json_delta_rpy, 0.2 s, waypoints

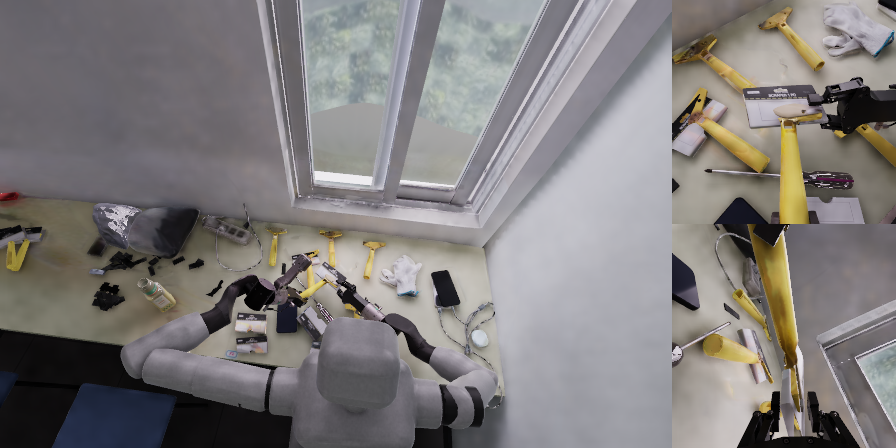R 417 66 92, 63 78 0, 36 -28 89, 25. L 342 193 144, 34 -39 -85, -65 -75 9, 28. Camera -99 48 1328, 54 3 -84, 8 -100 1

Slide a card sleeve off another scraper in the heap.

{"right": {"position": {"x": 0.3, "y": 1.3, "z": 1.0}, "rotation": {"roll": 0.3, "pitch": 0.0, "yaw": 0.0}, "grip": 0.43}, "left": {"position": {"x": 0.0, "y": -0.2, "z": 0.1}, "rotation": {"roll": 0.0, "pitch": 0.0, "yaw": -0.1}, "grip": 0.00}}
